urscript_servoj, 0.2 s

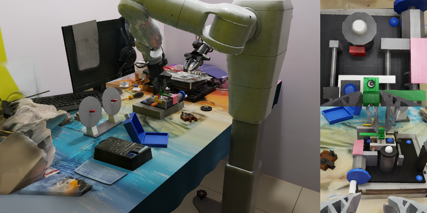R joints -143 25 108 -88 74 -25 60, 385 -236 169, 4 83 -56, 100 -6 -1, 26. L joints -20 -69 40 -94 -75 31 -29, 408 -20 109, 0 -34 -94, -100 1 0, 13. Camera -335 999 522, 55 -75 -36, -81 -59 -1
servoj([-2.5029, 0.4396, 1.8902, -1.5396, 1.2945, -0.4389, 1.0407]) # right
rq_move(171) # right
servoj([-0.3552, -1.2063, 0.6917, -1.6346, -1.3168, 0.5402, -0.5057]) # left
rq_move(211) # left

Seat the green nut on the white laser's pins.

servoj([-0.3483, -1.2080, 0.6937, -1.6311, -1.3158, 0.5365, -0.5027]) # left
rq_move(255) # left
